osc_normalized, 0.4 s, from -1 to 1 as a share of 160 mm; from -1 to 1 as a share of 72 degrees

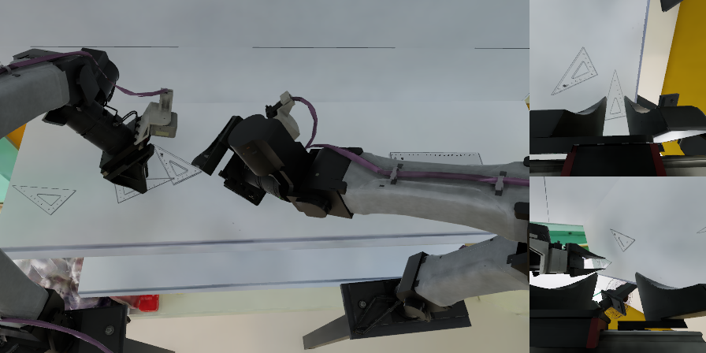R 232 26 132, 64 47 -61, -21 -65 -73, 77. L 252 162 80, -23 -57 -79, -95 -4 31, 35. Camera -82 3 713, 45 -9 -89, -10 -99 5

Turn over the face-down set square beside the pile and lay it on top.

[-0.136, 0.164, 0.253, 0.425, -0.102, -0.079, -0.81, 0.030, -0.129, 0.162, -0.094, 0.283, 0.259, 0.30]
